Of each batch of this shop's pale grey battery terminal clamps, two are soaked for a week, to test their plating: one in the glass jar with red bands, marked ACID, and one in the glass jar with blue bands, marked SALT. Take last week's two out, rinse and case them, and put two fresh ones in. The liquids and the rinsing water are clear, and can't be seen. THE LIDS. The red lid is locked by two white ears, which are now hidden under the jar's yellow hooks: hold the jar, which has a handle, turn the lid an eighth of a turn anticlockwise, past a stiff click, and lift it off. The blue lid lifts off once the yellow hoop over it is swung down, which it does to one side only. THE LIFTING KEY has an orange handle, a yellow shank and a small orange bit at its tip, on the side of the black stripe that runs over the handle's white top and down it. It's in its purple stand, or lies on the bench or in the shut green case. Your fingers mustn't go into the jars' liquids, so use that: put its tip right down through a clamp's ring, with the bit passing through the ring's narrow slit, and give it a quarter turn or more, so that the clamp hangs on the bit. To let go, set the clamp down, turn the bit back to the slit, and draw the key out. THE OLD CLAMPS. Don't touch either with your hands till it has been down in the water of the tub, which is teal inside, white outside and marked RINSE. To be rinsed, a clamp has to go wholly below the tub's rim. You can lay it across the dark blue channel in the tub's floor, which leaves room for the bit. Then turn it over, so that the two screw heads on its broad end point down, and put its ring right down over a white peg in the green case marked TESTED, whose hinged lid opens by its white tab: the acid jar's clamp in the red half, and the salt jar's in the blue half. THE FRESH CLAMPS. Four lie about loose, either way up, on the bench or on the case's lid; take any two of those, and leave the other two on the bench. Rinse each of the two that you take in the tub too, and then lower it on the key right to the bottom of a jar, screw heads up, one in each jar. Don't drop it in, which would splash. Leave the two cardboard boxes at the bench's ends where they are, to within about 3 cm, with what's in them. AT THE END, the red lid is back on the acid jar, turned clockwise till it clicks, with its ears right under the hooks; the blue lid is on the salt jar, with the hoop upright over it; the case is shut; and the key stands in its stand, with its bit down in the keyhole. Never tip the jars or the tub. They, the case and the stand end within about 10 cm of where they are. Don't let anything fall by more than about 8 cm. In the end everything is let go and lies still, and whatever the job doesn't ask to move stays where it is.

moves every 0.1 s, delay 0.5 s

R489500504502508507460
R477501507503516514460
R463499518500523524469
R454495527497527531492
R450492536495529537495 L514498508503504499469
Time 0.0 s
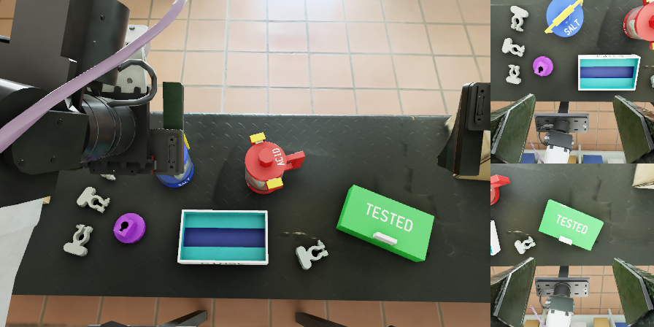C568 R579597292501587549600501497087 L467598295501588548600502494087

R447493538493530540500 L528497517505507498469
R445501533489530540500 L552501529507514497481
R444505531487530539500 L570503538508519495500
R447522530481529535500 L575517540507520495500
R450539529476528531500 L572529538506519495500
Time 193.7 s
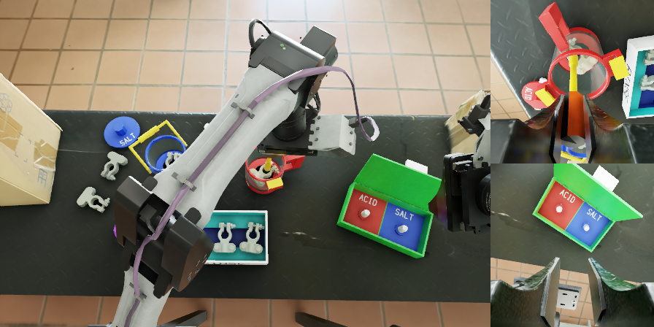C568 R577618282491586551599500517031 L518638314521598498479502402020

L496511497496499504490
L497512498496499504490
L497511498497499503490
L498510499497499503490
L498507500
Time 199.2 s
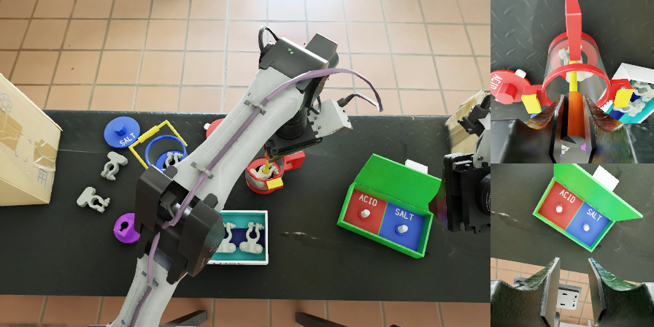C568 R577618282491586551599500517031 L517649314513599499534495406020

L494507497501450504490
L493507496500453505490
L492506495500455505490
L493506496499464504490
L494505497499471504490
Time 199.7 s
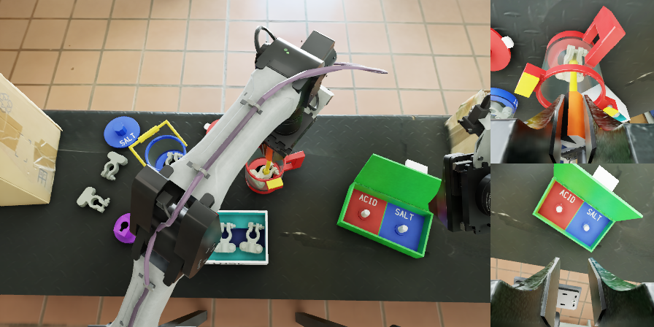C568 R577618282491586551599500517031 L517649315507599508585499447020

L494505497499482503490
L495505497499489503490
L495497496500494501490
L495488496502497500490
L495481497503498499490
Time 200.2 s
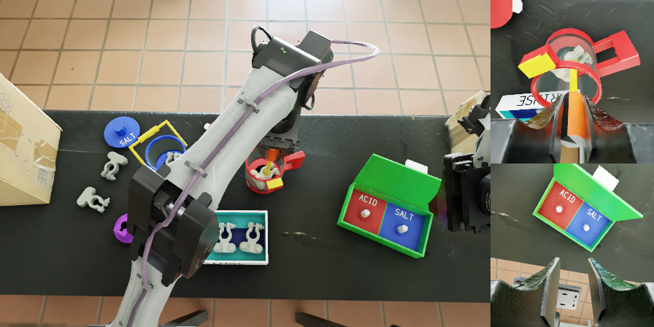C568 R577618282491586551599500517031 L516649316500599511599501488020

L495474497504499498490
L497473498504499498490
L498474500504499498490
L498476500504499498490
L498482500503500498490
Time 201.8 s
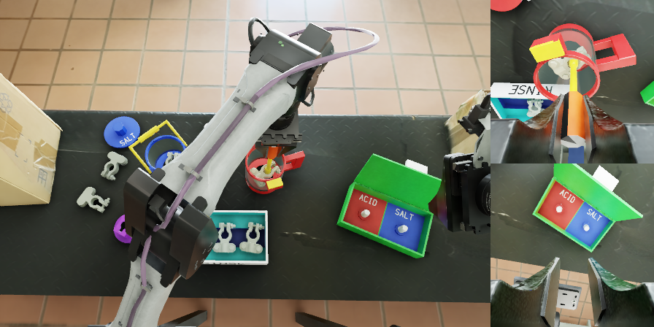C568 R577618282491586551599500517031 L515644316499599514600501497020

L501504501
L501504501
L501504501
L501504501
L501504501
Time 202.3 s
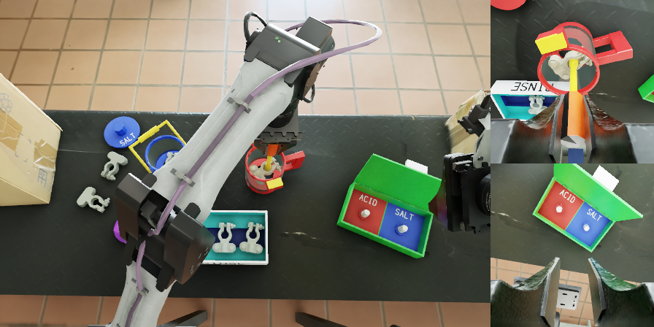C568 R577618282491586551599500517031 L515640316500599516600500497020

L501504501
L501504501
L500504501
L501503501
L501503501
L500503501
L500503501
L499494500501500499490
L497485499503500498490
L496475498505500496490
L496465499508500495490
L495455497510500493490
L495450496512500492490
L494450494513497490490
L493453492512495490490
L483458484510485490490
L474461478509477490490
L463464468508468490490
L457462464508462489490
L456475463506460490490
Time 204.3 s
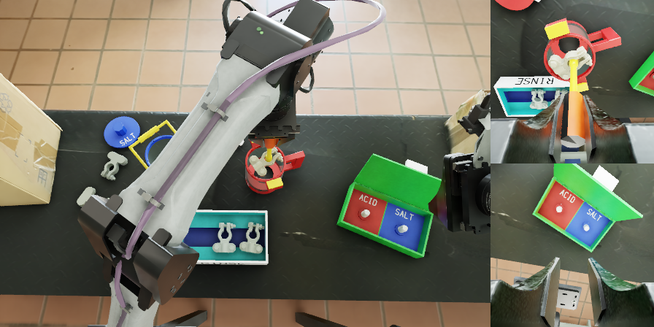C568 R577618282491586551599500517031 L513627313507596526600493498020

L456491462502459492490
L459517463494461497490
L463534466489464500490
L466542468486467503490
L467543469486470504490
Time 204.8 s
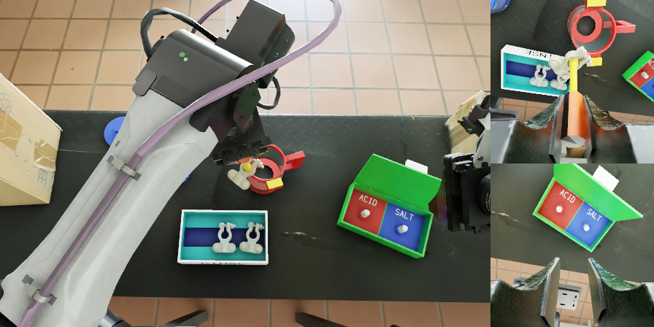C568 R577618282491586551599500517031 L497614299505594535593483532020

L474532476491477503490
L480524482495483501490
L490516491499489500490
L496514497501493499490
L499514499501496499490
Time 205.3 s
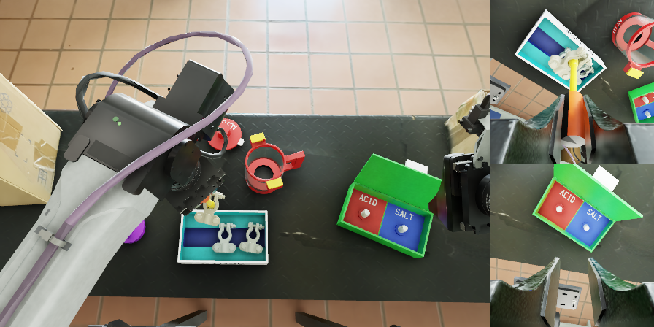C568 R577618282491586551599500517031 L481628286490598519571494570020

L499514498
L499508498
L499503499
hold
L499498498
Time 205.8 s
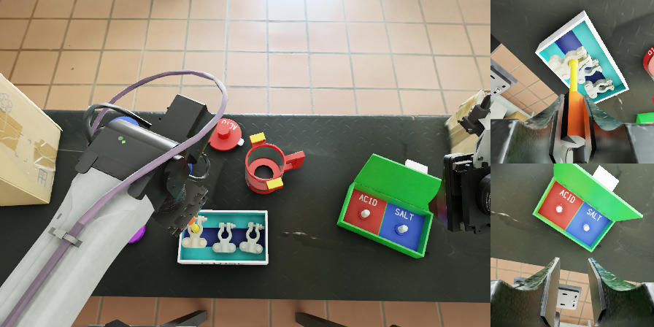C568 R577618282491586551599500517031 L476638281485598510560501580020

L499498497
L499498496
L499498497
L499499498
hold
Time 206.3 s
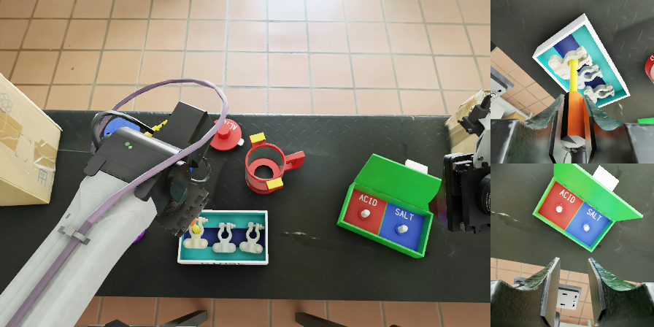C568 R577618282491586551599500517031 L476640281485598511559500580020

hold
hold
hold
L501505500
L502509502
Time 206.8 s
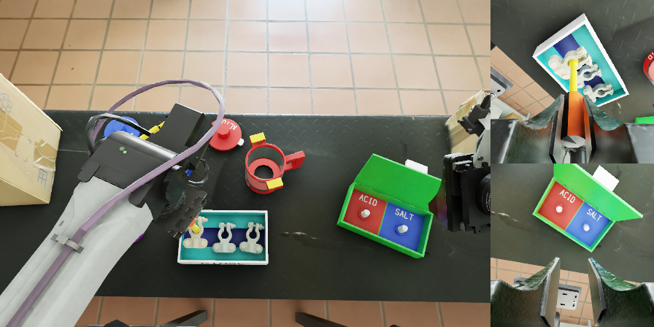C568 R577618282491586551599500517031 L475639281486598512559499581020

L502513503
L503514505
L504515506
L504515506
L503514505
L502515503499500500490
L502511503
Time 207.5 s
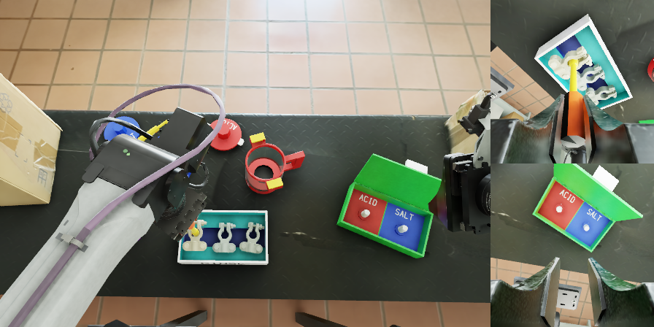C568 R577618282491586551599500517031 L475642280485598511559500581020

L503507504
L503505504
L503505504
L502505503
L503505503
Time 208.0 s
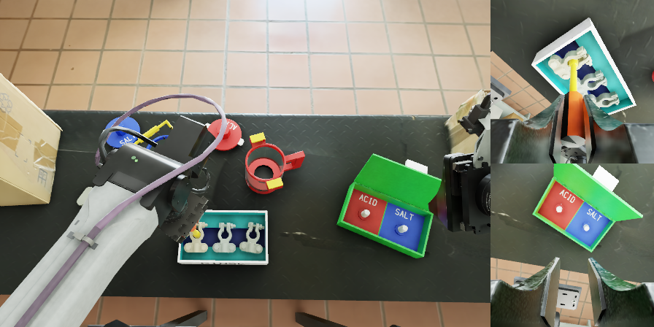C568 R577618282491586551599500517031 L475647280485598511558500581020

L502504503
L502503502
L501501501
hold
hold
hold
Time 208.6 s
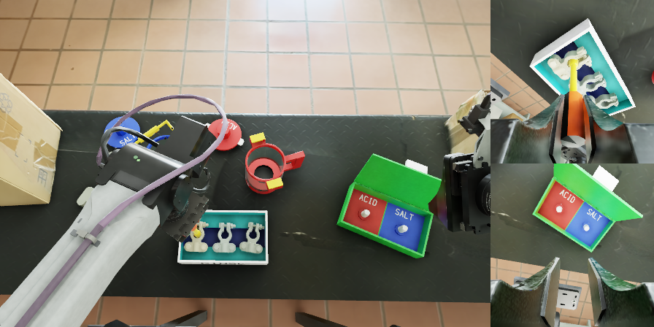C568 R577618282491586551599500517031 L475648281485598510558501581020

L501509500497500501490
L501518499493500503490
L501518498491513502490
L502517496490526500490
L502517495490538499490
L502517495491545498490
L502517495491549498490
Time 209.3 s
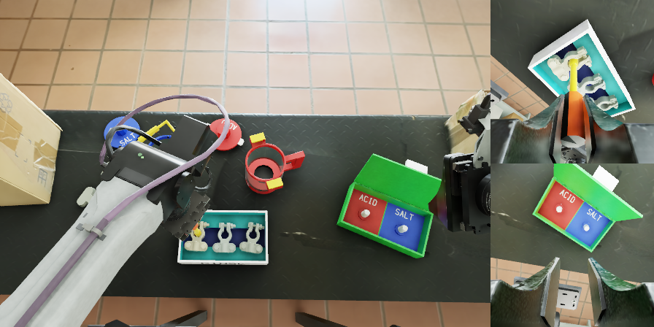C568 R577618282491586551599500517031 L476649281484598509559502581020

L502517495492550497490
L503517495492551497490
L503517495492552496490
L503517494492552496490
L503517494492552495490
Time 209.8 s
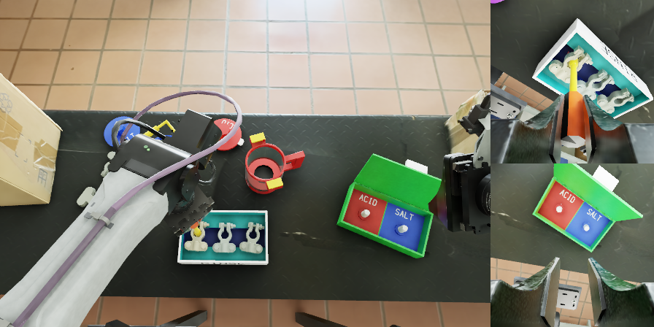C568 R577618282491586551599500517031 L476649282488599511584504554020

L503517493492553495490
L503517492492553495490
L503517490492553494490
L503517488491552494490
L502517487491549494490
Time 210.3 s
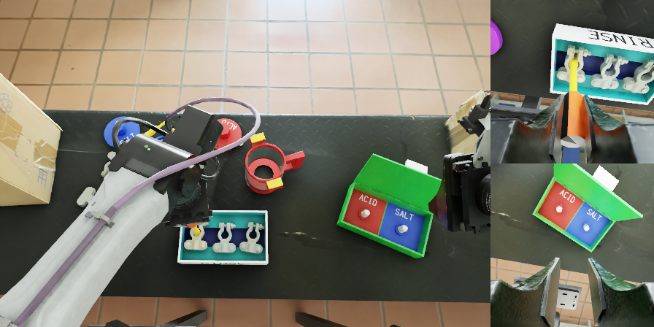C568 R577618282491586551599500517031 L477649283500599513600501493020

L502517486491547495490
L502517486491539496490
L502517486491531496490
L502517487491521497490
L502517487491514498490
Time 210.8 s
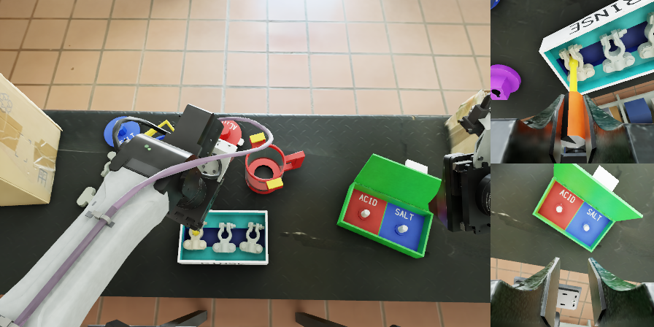C568 R577618282491586551599500517031 L478649282510599508580496440020

L502509488495509497490
L503500489499507496490
L503493489502505495490
L503485490505505494490
L503479493505504494490
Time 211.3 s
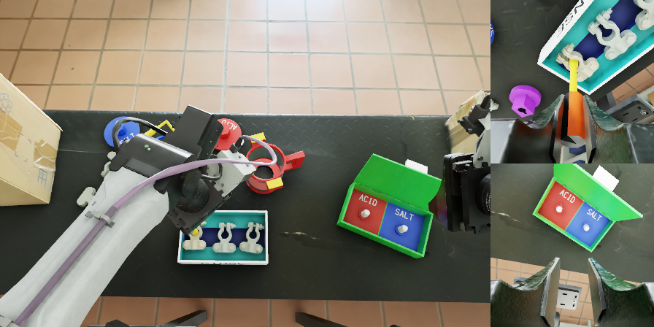C568 R577618282491586551599500517031 L478649282514599504561494421020

L503475496504504495490
L502473497502504497490
L501470497502504499490
L501470498501502499490
L501473499500500500490
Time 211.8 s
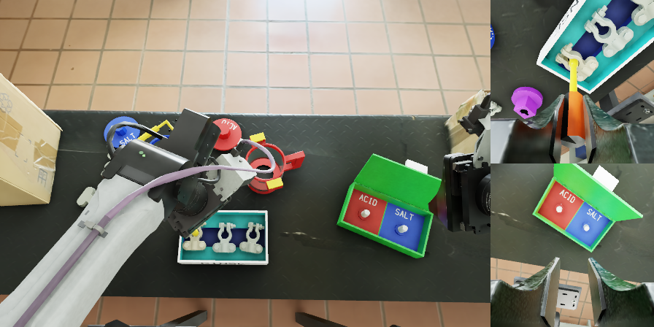C568 R577618282491586551599500517031 L478646281518598508558496419020

L500480497
L499488495
L498495494497501501490
L499496495
L500495496
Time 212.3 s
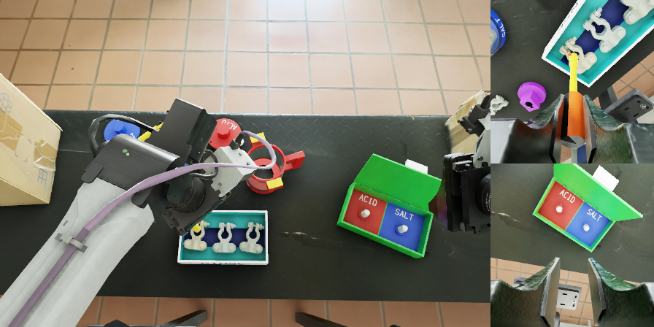C568 R577618282491586551599500517031 L479638282520597511558497419020

L500495497
L500495498
L500497498
L501499499
hold
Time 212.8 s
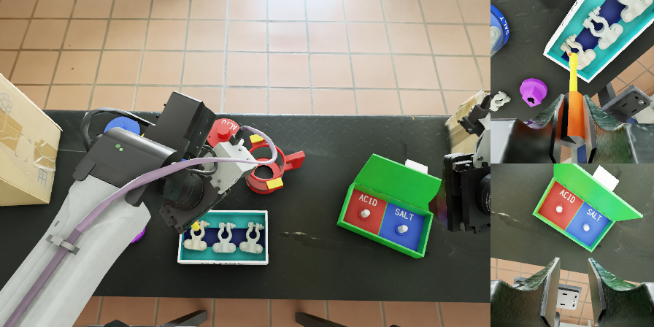C568 R577618282491586551599500517031 L479637282519598509558497419020

hold
hold
L511492499500496501490
L521485498501491501490
L539486500503492501490
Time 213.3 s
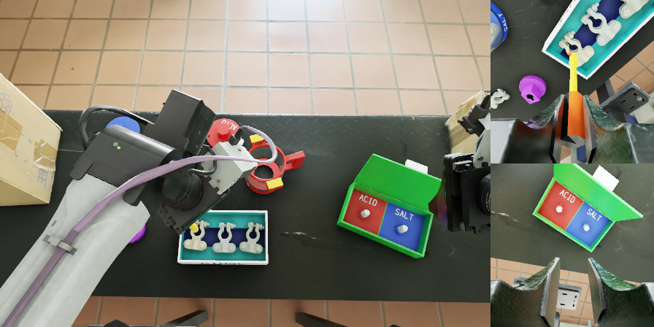C568 R577618282491586551599500517031 L479636281518598508558496419020

L549491501504493501490
L533509499503494501490
L513522498502493501490
L498526501501493503490
L496524506500494504490
L499514509502495502490
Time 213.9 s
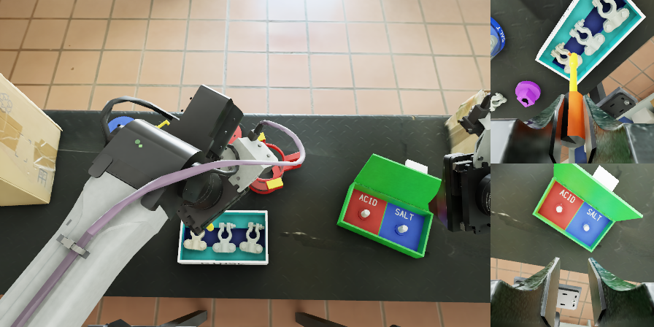C568 R577618282491586551599500517031 L493631279520598510557496418020

L499511509502496501490
L498509507503497501490
L497508506503497501490
L497508506502497501490
L496508505502497501490
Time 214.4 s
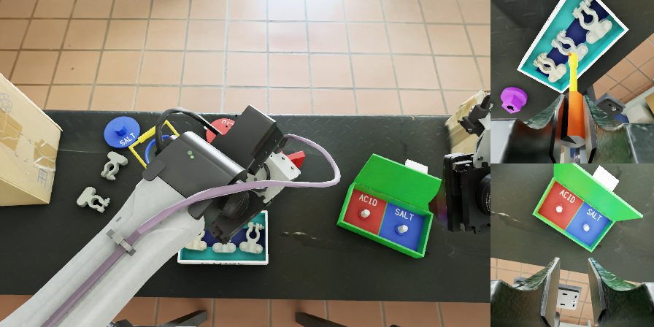C568 R577618282491586551599500517031 L495637278517598507560495420020

L497506504502498501490
L498503504
L499500503
L499499502
hold
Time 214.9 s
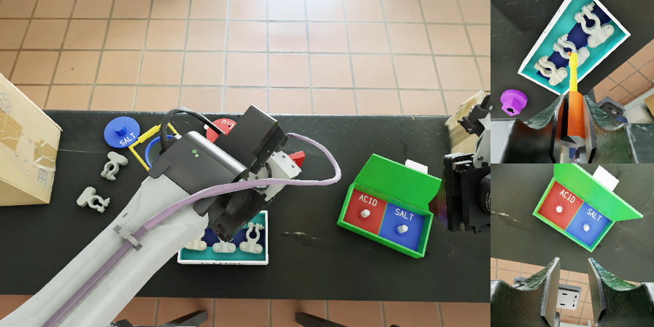C568 R577618282491586551599500517031 L495639278516598508561496421020

hold
hold
hold
L499502500
L498504501499500501490
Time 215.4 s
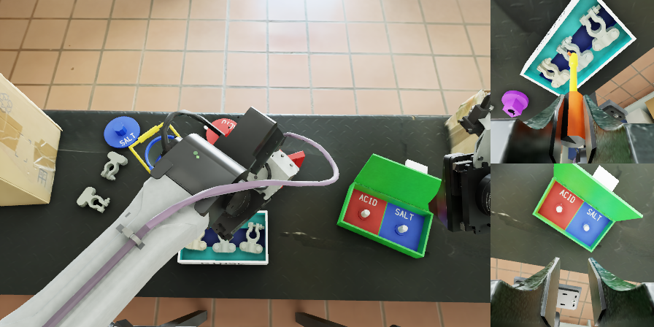C568 R577618282491586551599500517031 L495640279515598509562498422020

L498503501
L499502501
hold
hold
hold
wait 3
